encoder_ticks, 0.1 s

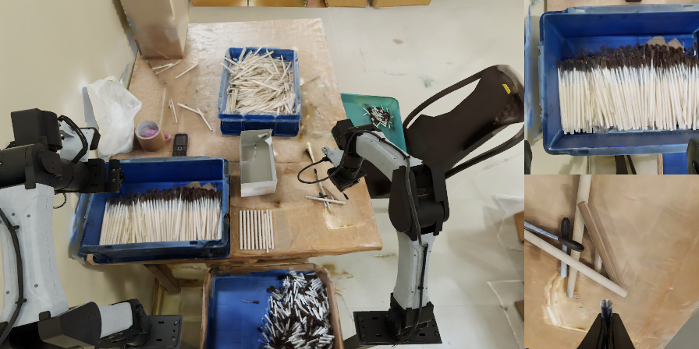R joints 13 124 98 -65 0 -12, 399 -241 83, -3 -1 -100, 42 -91 0, 5. L joints 13 76 98 -84 6 11, 270 376 355, 48 0 -88, 2 -100 1, 98. Camera -112 26 950, 55 -2 -84, -2 -100 1
2191,3462,3161,1307,2049,1911,5,2199,2915,3168,1088,2119,2169,98

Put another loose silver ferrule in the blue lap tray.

2193,3450,3160,1305,2050,1917,0,2199,2915,3168,1088,2119,2169,98
